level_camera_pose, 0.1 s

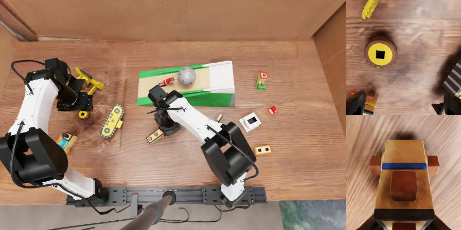R -36 796 213, -17 98 -11, 54 0 -84, 31. L -369 738 283, 0 100 1, 100 0 0, 71. Camera 850, 0 95 33, 100 0 0
R491699303483598489554500416031 L408684321500600501600500500071

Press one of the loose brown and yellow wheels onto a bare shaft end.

R491699303483598489554500416000 L400687324499600502600500506071
